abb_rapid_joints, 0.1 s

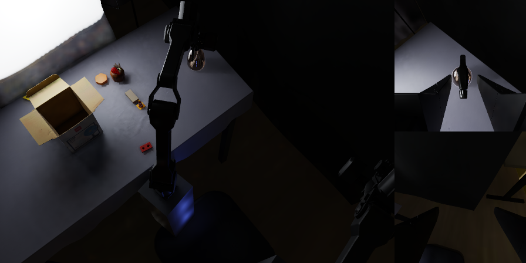R joints 0 69 74 -44 0 0, 350 -247 282, 78 1 -63, 1 -100 -1, 86. L joints 29 113 107 -45 2 2, 459 499 192, 56 28 -78, 45 -90 1, 39. Camera -172 -41 1123, 34 28 -90, 64 -77 0
T_ROB_R: MoveAbsJ [0.3,68.6,74.2,-44.2,-0.5,0.4], vmax, fine, tool0;
T_ROB_R: g_MoveTo 86.0;
T_ROB_L: MoveAbsJ [29.2,112.7,106.6,-45.0,1.7,1.9], vmax, fine, tool0;
T_ROB_L: g_MoveTo 39.4;

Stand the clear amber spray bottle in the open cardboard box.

T_ROB_L: MoveAbsJ [29.1,114.5,106.7,-43.6,1.3,2.0], vmax, fine, tool0;
T_ROB_L: g_MoveTo 49.7;
